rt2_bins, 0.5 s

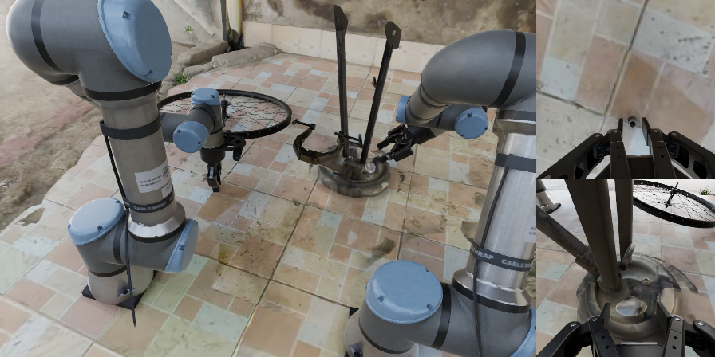R 593 -276 93, -8 72 -69, 99 11 0, 71. L 378 211 21, 0 0 -100, -97 -24 0, 32. Camera -400 -177 768, 74 21 -64, 27 -96 0

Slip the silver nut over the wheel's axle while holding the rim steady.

0 128 128 128 128 128 128 49 128 128 124 128 128 128 171
